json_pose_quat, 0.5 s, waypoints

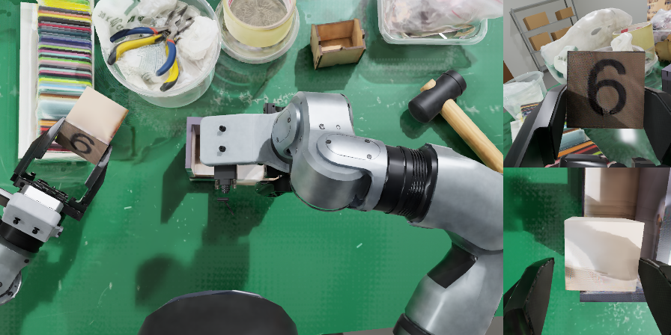R 257 -39 86, 2 25 -97, 100 -8 0, 59. L 283 160 118, 83 -56 5, -52 -79 -31, 51. Camera 130 -7 746, 18 -3 -98, -5 -100 2
{"right": {"position": [0.257, -0.039, 0.086], "rotation": [0.087, -0.728, -0.674, -0.091], "gripper": 0.059}, "left": {"position": [0.283, 0.160, 0.118], "rotation": [0.102, 0.620, -0.305, 0.716], "gripper": 0.051}}

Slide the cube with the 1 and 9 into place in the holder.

{"right": {"position": [0.254, -0.039, 0.084], "rotation": [0.092, -0.727, -0.675, -0.085]}, "left": {"position": [0.283, 0.161, 0.118], "rotation": [0.103, 0.620, -0.304, 0.716], "gripper": 0.037}}
